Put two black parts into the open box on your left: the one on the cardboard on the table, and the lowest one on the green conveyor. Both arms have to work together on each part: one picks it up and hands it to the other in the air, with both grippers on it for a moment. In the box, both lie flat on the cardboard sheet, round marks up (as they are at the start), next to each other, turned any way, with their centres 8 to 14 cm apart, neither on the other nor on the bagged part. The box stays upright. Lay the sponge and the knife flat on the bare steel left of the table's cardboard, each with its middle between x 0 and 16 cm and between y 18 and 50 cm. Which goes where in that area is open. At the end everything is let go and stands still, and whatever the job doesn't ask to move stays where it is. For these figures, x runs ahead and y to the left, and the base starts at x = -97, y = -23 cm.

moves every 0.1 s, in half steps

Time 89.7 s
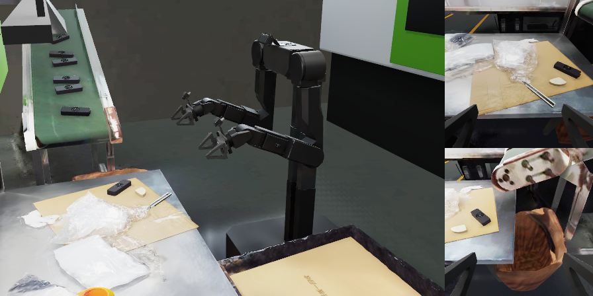C520 R440660782413536468466502594099e545674832 L478660675411534469467499594099e591674703

B520496500
B520496500
B520496500
B520496500
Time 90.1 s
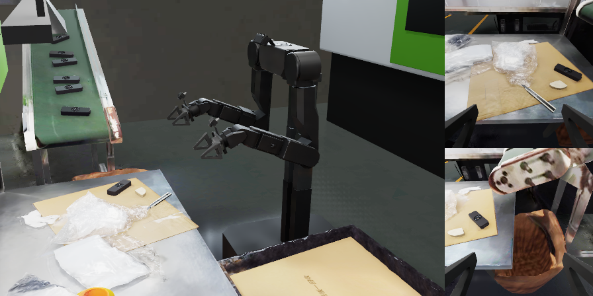C520 R435660781413536468466502594099e540674831 L473660675411534469467499594099e587674703

B520496500
B520496500
B520496500
B521496500
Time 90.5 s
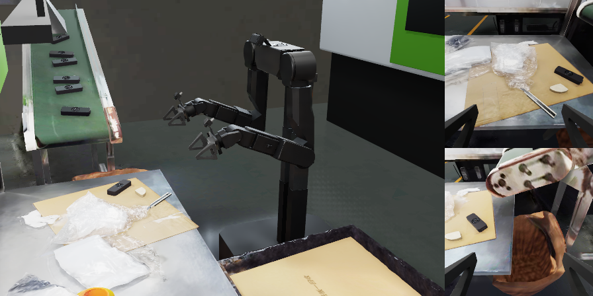C520 R430660780413536468466502594099e535674830 L469660674411534469467499594099e582674702

B521496500
B521496500
B520496500
B520496500
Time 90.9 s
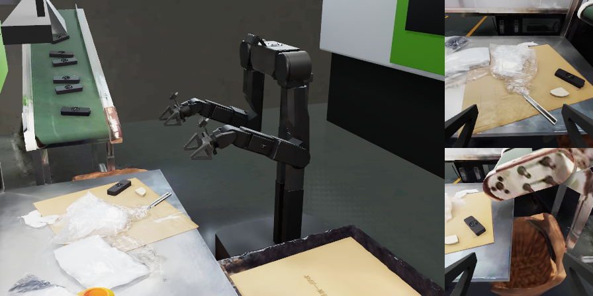C520 R425660779413536468466502594099e530674829 L464660673411534469467499594099e577674701

B520496500
B520496500
B520496500
B520496500
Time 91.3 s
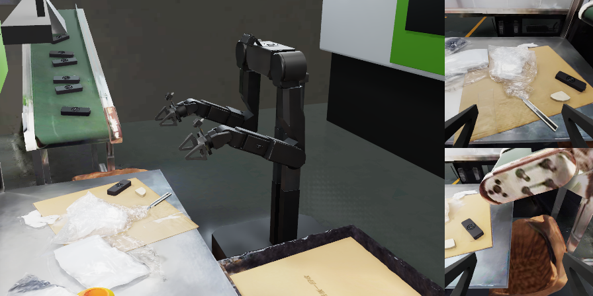C520 R421660779413536468466502594099e525674829 L459660672411534469467499594099e572674700

B520496500
B520496500
B520496500
B520496500
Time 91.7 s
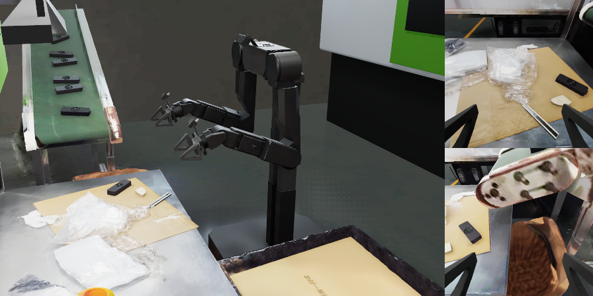C520 R417660778413536468466502594099e521674828 L455660672411534469467499594099e568674700

B520496500
B520496500
B521495500
B521495500
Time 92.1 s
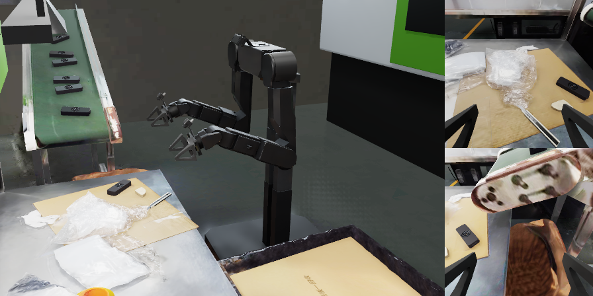C520 R411660777413536468466502594099e516674827 L449660671411534469467499594099e563674699

B521495500
B520496500
B520496500
B515497500
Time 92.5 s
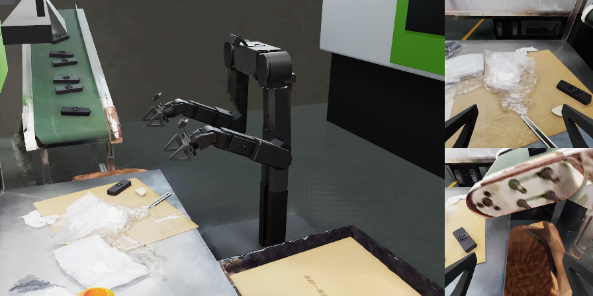C520 R407660776413536468466502594099e511674826 L445660670411534469467499594099e558674698

B510498500
B506498500
hold
hold
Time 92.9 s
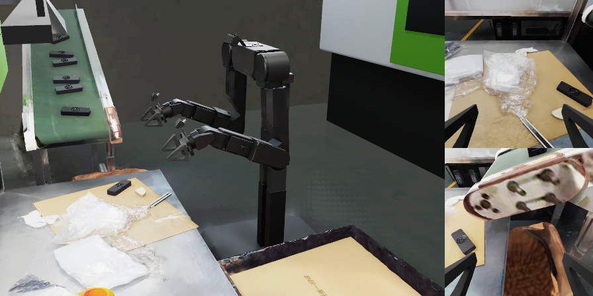C520 R405660776413536468466502594099e509674826 L443660670411534469467499594099e556674698

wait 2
L497500501e498498499
L491508501504496499500e490498499
L482518504511494498500e480500497
L468536512517492493500e468500495
L455542518519490494500e454500492
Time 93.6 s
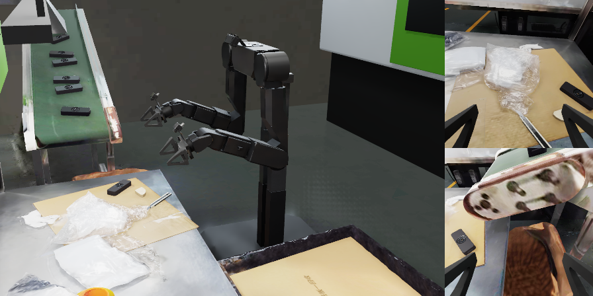C520 R405660776413536468466502594099e509674826 L441665669414538465460493591099e553674697

L448550526522488493500e445500494
L448562533525486488500e440498496
L448568541524486485500e436496497
L451570544523484483500e431494497
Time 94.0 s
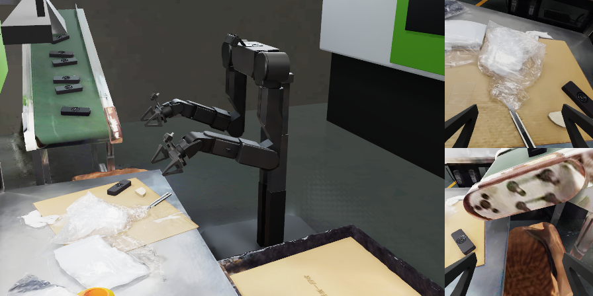C520 R405660776413536468466502594099e509674826 L435675671422548461448484584099e545674696

L459574549520482479500e431492497
L466572549516482478500e429490498
L472568550514482477500e429488496
L482562545510478478500e430486499
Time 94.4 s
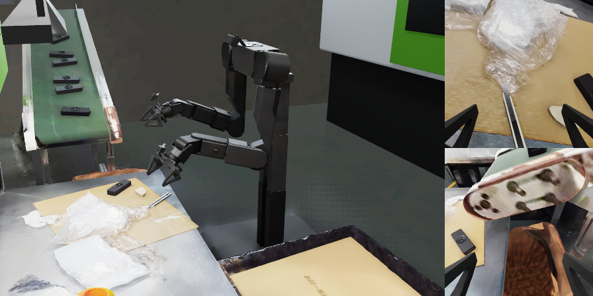C520 R405660776413536468466502594099e509674826 L431691677440565453429484569099e532673694

L487554542505480479500e432484500
L494548540503482480500e436482501
L500538532498482480500e441482500
L502528526497482484500e445482500
